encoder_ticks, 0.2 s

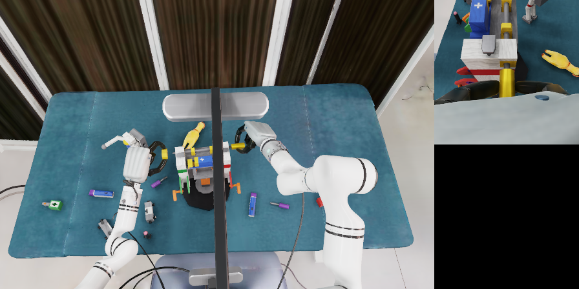R joints 98 -59 -18 -100 -12 39 12, 508 -93 240, -3 71 -71, 100 5 0, 17, tips -8 100 116, -26 115 147, -24 69 86, -40 74 74, -55 78 62. L joints -11 -118 -62 -78 -51 -39 178, 495 143 239, 52 -69 -50, 71 3 70, 31, tips -12 94 121, 3 123 150, 10 72 83, 28 75 80, 45 79 71. Camera -43 0 1238, 49 -2 -87, -6 -100 -1
3161,1371,1844,907,1907,2487,2187,17,-8,100,116,-26,115,147,-24,69,86,-40,74,74,-55,78,62,1926,708,1340,1162,1466,1601,4072,31,-12,94,121,3,123,150,10,72,83,28,75,80,45,79,71

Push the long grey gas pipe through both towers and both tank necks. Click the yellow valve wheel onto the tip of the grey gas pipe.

3178,1361,1843,906,1929,2493,2181,0,-8,100,116,-25,115,147,-24,69,86,-40,74,74,-55,78,62,1926,708,1340,1162,1466,1601,4072,0,-12,94,121,3,123,150,10,72,83,28,75,80,45,79,71
